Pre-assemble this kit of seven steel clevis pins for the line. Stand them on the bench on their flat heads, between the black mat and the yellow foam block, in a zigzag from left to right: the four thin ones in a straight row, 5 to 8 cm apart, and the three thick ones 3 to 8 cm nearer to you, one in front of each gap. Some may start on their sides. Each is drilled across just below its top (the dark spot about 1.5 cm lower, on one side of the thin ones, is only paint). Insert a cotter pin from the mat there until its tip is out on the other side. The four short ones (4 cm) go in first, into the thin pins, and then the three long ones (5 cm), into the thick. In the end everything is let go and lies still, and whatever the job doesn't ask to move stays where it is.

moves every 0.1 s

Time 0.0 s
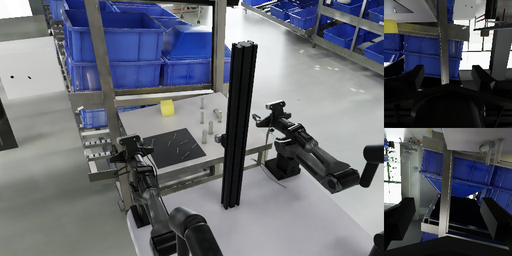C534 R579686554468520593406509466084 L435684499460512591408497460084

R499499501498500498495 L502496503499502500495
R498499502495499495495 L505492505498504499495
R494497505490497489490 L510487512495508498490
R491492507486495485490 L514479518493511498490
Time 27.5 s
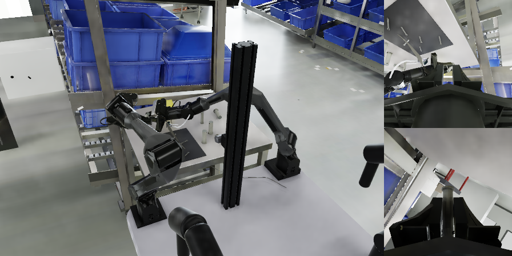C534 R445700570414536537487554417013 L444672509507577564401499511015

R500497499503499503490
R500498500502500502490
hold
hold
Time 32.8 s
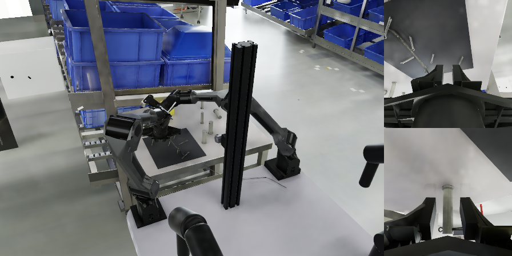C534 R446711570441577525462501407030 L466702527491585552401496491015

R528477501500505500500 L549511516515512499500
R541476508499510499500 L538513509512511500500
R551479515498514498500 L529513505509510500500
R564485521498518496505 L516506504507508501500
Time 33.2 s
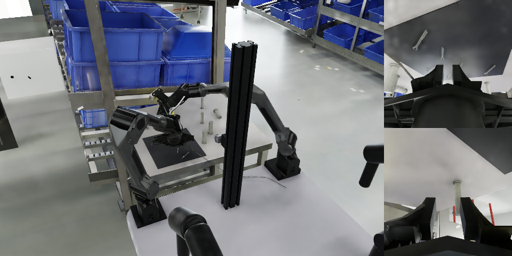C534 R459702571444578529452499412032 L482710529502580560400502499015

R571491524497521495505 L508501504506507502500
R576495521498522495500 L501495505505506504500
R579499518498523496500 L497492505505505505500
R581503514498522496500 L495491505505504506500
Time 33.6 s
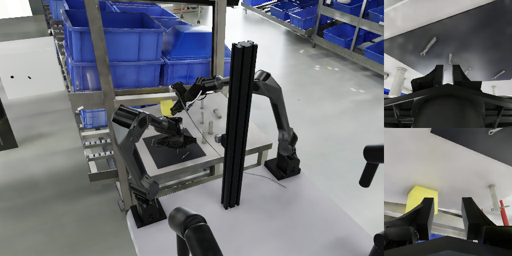C534 R481697575454580538434498425035 L485712529505580560400505502015

R582506511499522496500 L494490505505504506500
R575510507499519495500 L494490505505504506500
R567513505499517495500 L493490505505504506500
R551514504499512495500 L494491505505503505500
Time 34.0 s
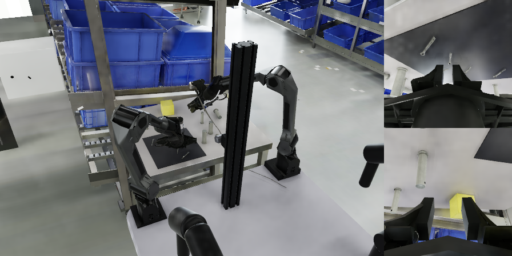C534 R505695577463581546418496442035 L485712529505580560400503504015

R539516503500509495500 L495492504504502504500
R525516503500505494500 L496494503503501502500
R516517503500502494500 L496497501
R511517503500501493500 L497499500
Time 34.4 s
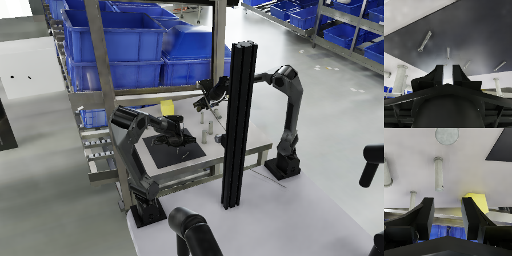C534 R512694576466580549414495449035 L484710530505577563400500507015

R509518503500500493500 L498500500
R509518503499500493500
R509518503499500492500
R508517502499500493500
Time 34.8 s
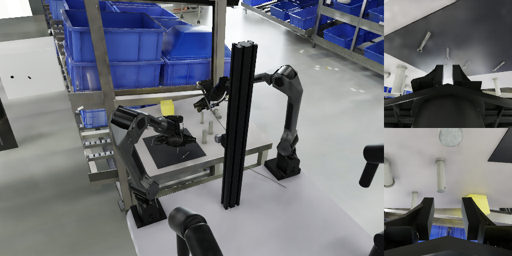C534 R513695577467580550414496449035 L484710530504577563400500507015

R507514502499500494500
R506510501499500496500
R504505501
R502502500
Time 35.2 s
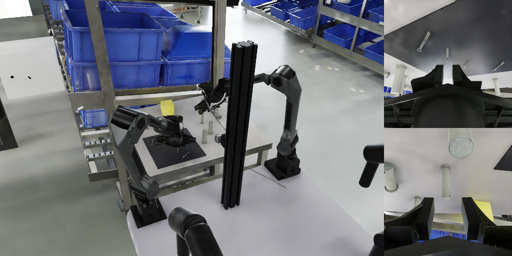C534 R514698577470582549414499448035 L484710530504577563400500506015

hold
hold
hold
hold
R499504501 L500502501
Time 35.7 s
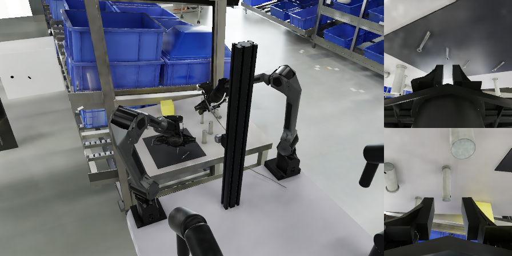C534 R515698577470582549414500448035 L484710530504577563400500506015

R498507503 L499504501500499501500
R496516505 L499509501
R493522508501500501500 L499514500
R492525509 L500517499
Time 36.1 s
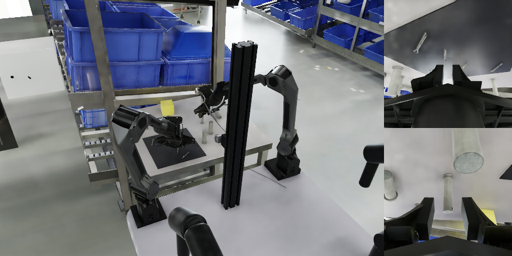C534 R514704579472583549414501449035 L483712531503577564400499505015

R491525508 L502517499
R493520506 L503514499
R494515505500500502500 L502511499
R495509504 L501508499
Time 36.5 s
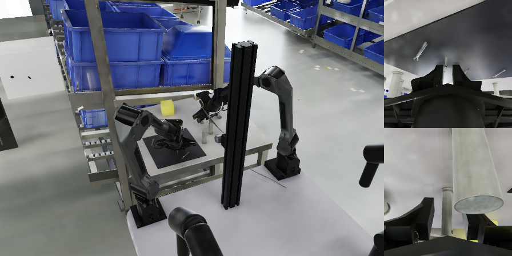C534 R513712581472583549414501449035 L483715531503576564400500505015

R496504503 L500507499
R497500502 L500506498
R497497501 L499506498
R497496501 L499505498
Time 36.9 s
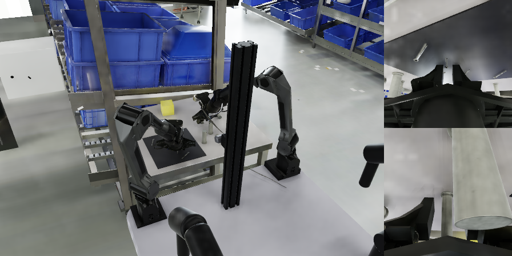C534 R512713581472583549414501449035 L484715531504576564400500506015

R498496501 L500505498
R498496501 L500505498
R498497501 L500504498
R499497500 L500504499
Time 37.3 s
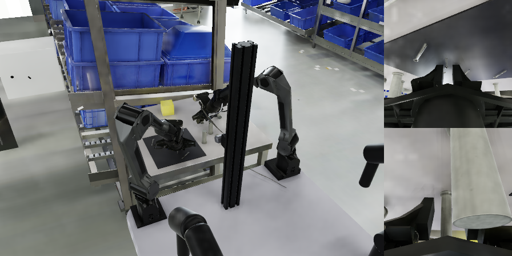C534 R512713581471583549414501449035 L484715531504576565400500506015

R499497500 L500504499
R499498500 L500504499
R499498500 L500504499
L500504498
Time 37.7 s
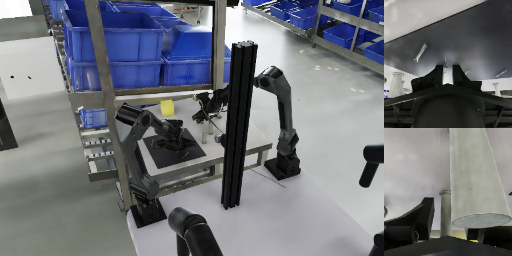C534 R512713581471582549414500449035 L484715531504576565400500506015

L500503498
L500504498
L500504499
L500503498
L500503498
R500499500500500500465 L500504498499499501495
R500499500500500500465 L500504498499499501495
R500499500500500500481 L500503498499499500493
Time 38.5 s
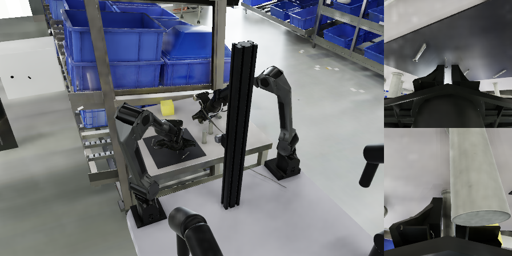C534 R512713581471582549414500449013 L483715531503576565400499506010

R500500500500500500488 L500504498499500500494
R500500500500500500488 L500503498499500500495
R500500500500500500488 L500503498
L500503498
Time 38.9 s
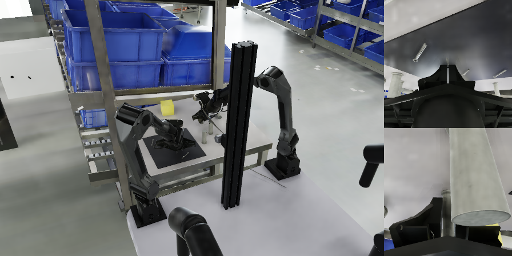C534 R512713581471582549414500449013 L483715531503576565400499505001

L500503498
L500503498
R500499500 L500502498
R500498500 L500501498
R498495498500499500490 L498497499
R496491495499498501490 L497492500499499501500
R488485486498495504490 L488486501499497503500
R481480478497492506490 L479479503499496504500
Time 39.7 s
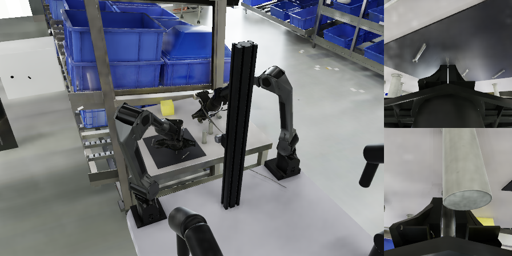C534 R511711580469582547415499447013 L483715530502578563400498505001

R469477465497487511490 L466474505499494506500
R459475456497483515490 L459469507499493506500
R451476448499480522490 L459468505498495506500
R449479444501479526490 L461469501497496505500
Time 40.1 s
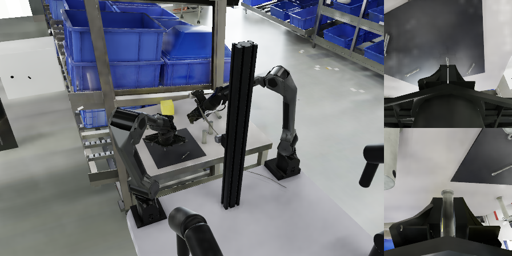C534 R498703565448577537428484432013 L468710530489582556401489497001

R453481446505482529490 L467470497496499503500
R458478449508486532490 L471471496496500501500
R471473460513493534490 L478470495497503498500
R482467470516498534490 L484470495498506496500
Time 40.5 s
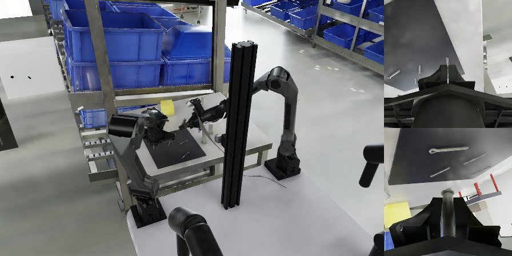C534 R488701549425559529446471421013 L459706526485587546401486496001

R497463484520504531490 L490468496500509494500
R507460494522508528490 L495466497502511493500
R513464502521510523490 L501462499505513492500
R516467506519510519490 L504459501508514492500
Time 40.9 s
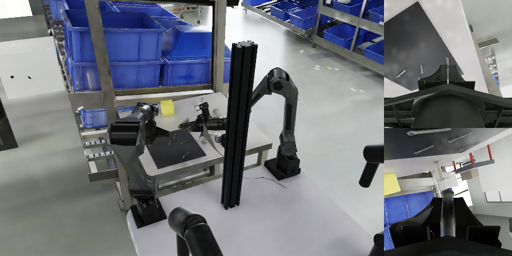C534 R488694543414532540451475416013 L455701521495591540400492506001

R512474507513507513490 L508455504512516491500
R507480506509505509490 L510451506515518491500
R502485504506503507490 L514448511519518491500
R501487503505503506490 L517446516521517491500
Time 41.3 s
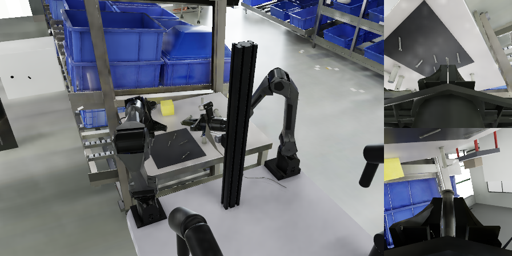C534 R491690544414523547449478417013 L458691519512589544403501525001

R501488503504502506490 L520448524519512489500
R501489504504502505490 L522451530517509487500
R500491503504502505490 L526458539513504483500
R500494502503501503490 L529465545508500480500
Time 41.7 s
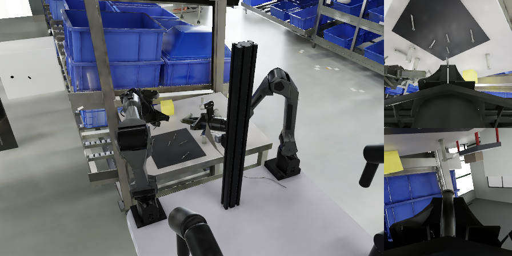C534 R491688544414518548449479417013 L465680524529581550408509538001

R500497501 L532469548505498479500
L535471548504497478500
R500503500 L537472547502496477500
R500503500 L537471547502495477500
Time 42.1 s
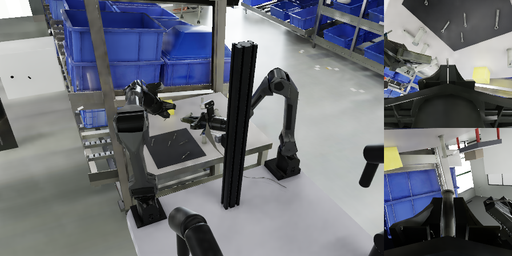C534 R492687544414516549449479417013 L475678538545577545412530537001

L538471547502495477500
L540472546501495476500
L541472545501495477500
L542472544501494477500
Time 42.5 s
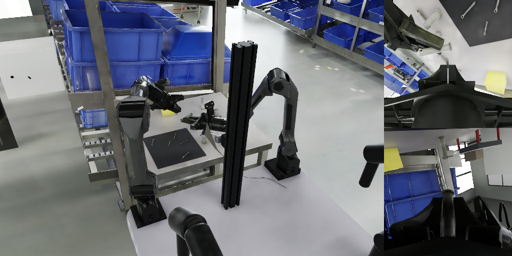C534 R492687544414516549449479417013 L486679549557572540418547531001

L540473538501494478500
L538474532502494480500
L533477521504495483500
L529479513506495486500
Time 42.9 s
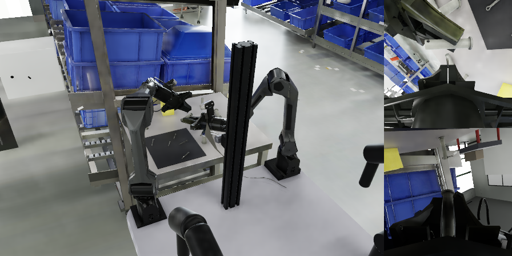C534 R492687544414516549449480417013 L497682558566566536425561524001

L522480506507495489500
L517483500507496492500
L512481499507496493500
L509477501508496494500
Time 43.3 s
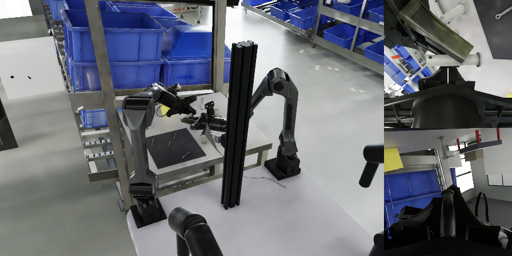C534 R492687544414516549449480417013 L502687556568565535427564523001

L506471503509496494500
L504467505509496493500
L504466505509496493500
L503465506509496493500
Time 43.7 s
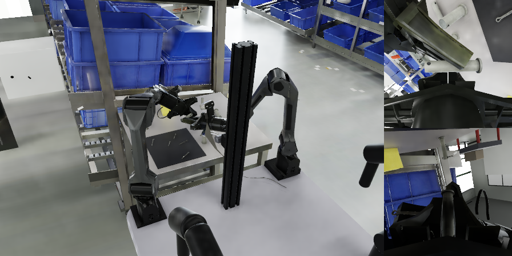C534 R492687544414516549449480417013 L503688556567565536427564522001

L503465506508497494500
L503465505508497494500
L503469505507497494500
L502477505505498496500
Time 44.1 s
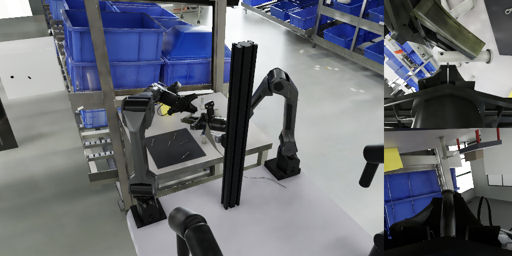C534 R492687544414516549449480417013 L504682557569560540429566524001

L501487504503499498500
L501495502
hold
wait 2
R500499501 L499500499501499499500
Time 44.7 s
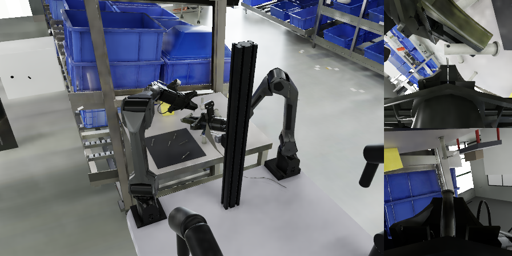C534 R492687544414516549449480417013 L504680557570558542429566525001

R500500502 L498499498
R501500503500501500490 L497500496502498499500
R501500505 L495502493
R501500504 L494504494501498500500
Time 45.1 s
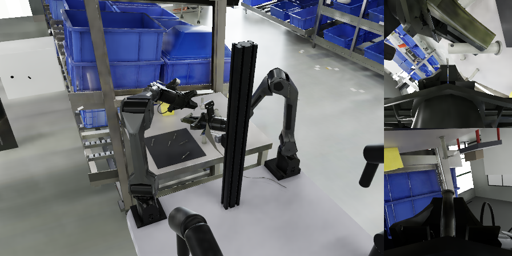C534 R492687545414516549448480417013 L504678557570556545430567526001

R501500504 L494505495
R501500502 L495506497
L496506498
L496506498
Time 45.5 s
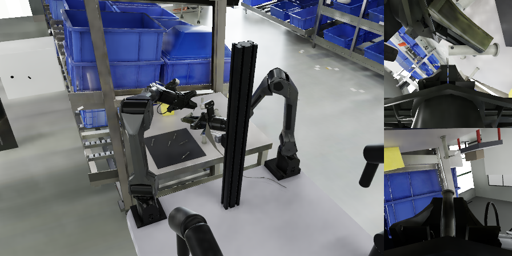C534 R492687545414516549448480417013 L503677556570555546430566527001

L497506498
L497507498
L498506498
L498504499
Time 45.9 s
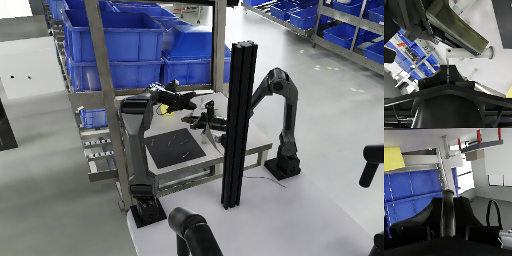C534 R492687546415516549448480417013 L503679556569556546430566526001

hold
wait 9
R502499505500502500490
R503499510500503500490
R503500509
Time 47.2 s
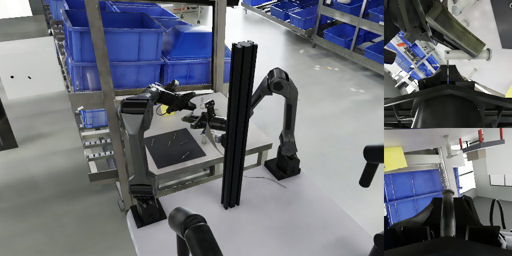C534 R493687547415516551447480418013 L502679556569556546430566525001

R502500505
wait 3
R500499502
R501499504500502500490
R501500504
R501499503
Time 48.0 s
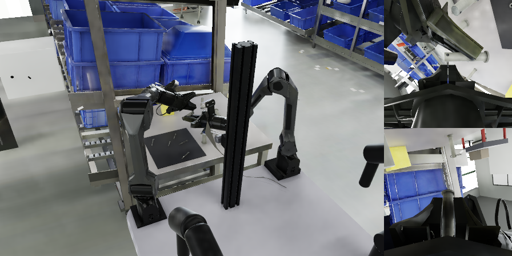C534 R493687548416517552445480419013 L502679556569556546430566525001

R500499502
hold
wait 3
L500500499
L499500498
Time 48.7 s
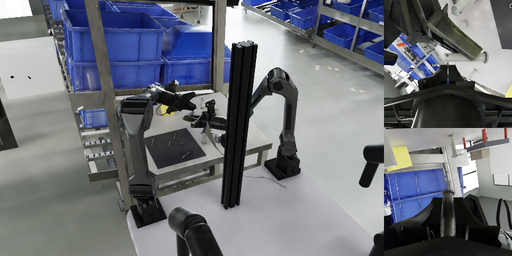C534 R493687549417517553445480419013 L502679556569556546430566525001

L498500495
L497500492
L496500490
L496501490
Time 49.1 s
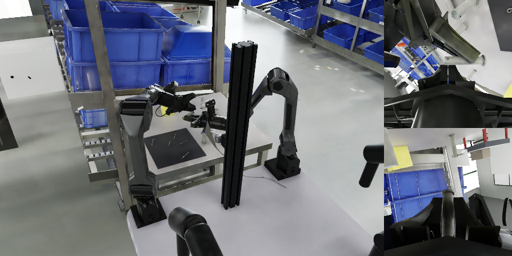C534 R493687549417517553445480419013 L502679554569556546430567525001

L497501492
L497501494
L498501497
L499501498
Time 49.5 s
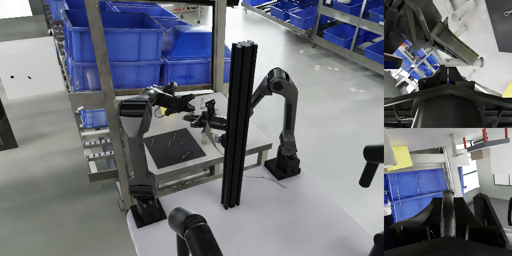C534 R493687549417517553445480419013 L501679552569555546430566525001

L499501499
L499501499
L499502499
L499502499
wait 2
L500501499500500500508
L500501499500500500508
L500501500500500500506
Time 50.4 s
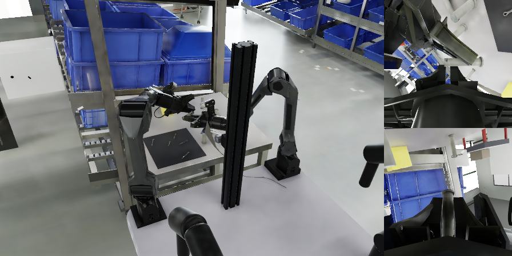C534 R493687549417517553445480419013 L500679551569555547429566525008

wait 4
L501500500
L500499500
L497496501
L494493501
L483489496503501505500
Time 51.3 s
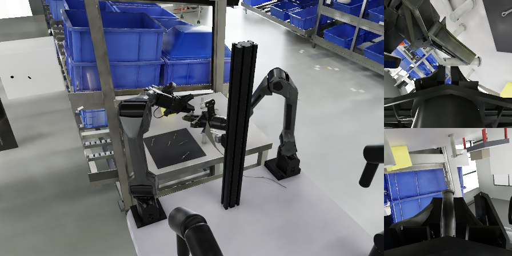C534 R493687549417517553445480419013 L499679551568556547429566525009

L473485491506502510500
L460484478509503518500
L451487468511503523500
R496500500499499500490 L443495458511502529507
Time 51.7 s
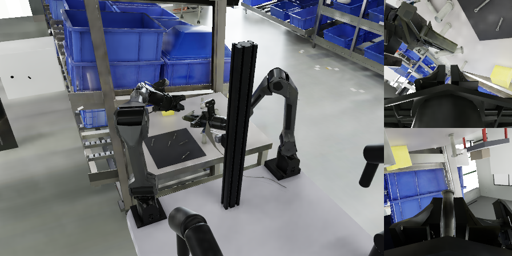C534 R493687549417516553445480419013 L489674546561561550421552532009

R492499501498499499490 L439504452510502533507
R479496502497497496490 L441509453508501534500
R469496501495495493490 L444511456507500533500
R454496501493491488490 L454511467504499527500
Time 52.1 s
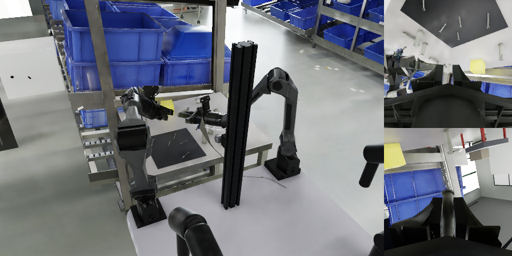C534 R488684551416518552445477419013 L471675528539573556410518539015

R444497500492488484490 L463510476502498521500
R438503501492485480490 L475507489501498513500
R438509502493483477490 L483506498500498508500
R447519512495484473490 L489504504500498504500
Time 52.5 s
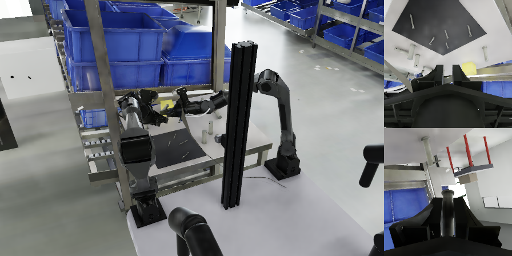C534 R467683553415536538453477415013 L464676520527577558408503540015

R457525520496485470490 L491504506500498503500
R475528532498489468490 L491504507500498503500
R490528540498493467490 L491504507500498503500
R506524542499499469490 L492504507500498502500
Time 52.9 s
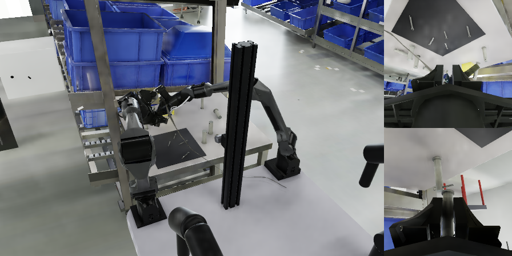C534 R453694564427564525459490409013 L463676520527577558408502540015

R516518540499502472490 L493503507
R519511528499503480490 L494502507
R518506517499503486490 L496501505
R513501506498501492490 L498500503
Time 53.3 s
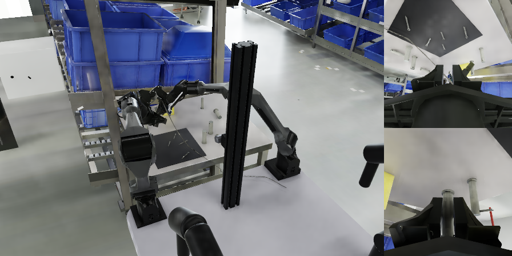C534 R456703577446579527456501410013 L462677521525578558408501539015

R509498499498501496490 L499499502
R507497495
R506497494
R506498494
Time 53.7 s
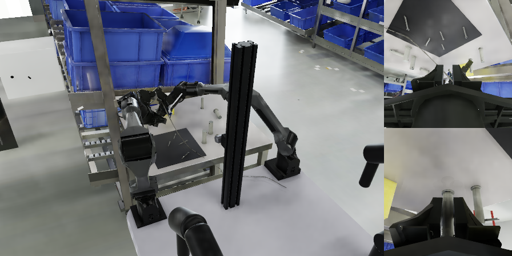C534 R457707578448581527455501411013 L461677521525578558408501538015

R505499494
R505500495
R505500494
R506499494
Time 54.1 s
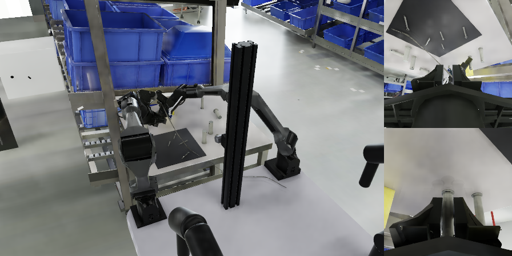C534 R457710578448581527455501411013 L461677521525578558408501538015

R506498494
R505495494
R505493494
R505491494
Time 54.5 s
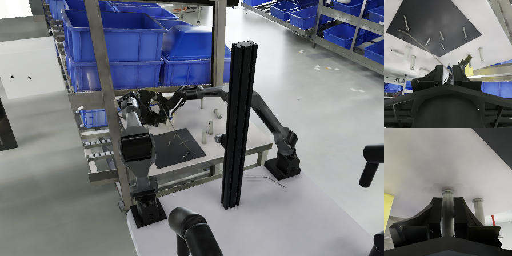C534 R458712578448581527455501411013 L461677521525578558408501538015

R505490494
R505489494
R505489494
R505490495
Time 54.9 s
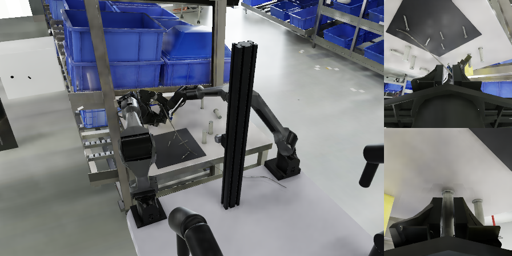C534 R458712578448581527455501411013 L461677521525577558408501538015

R504490495
R502493496
R501497497
R500500498
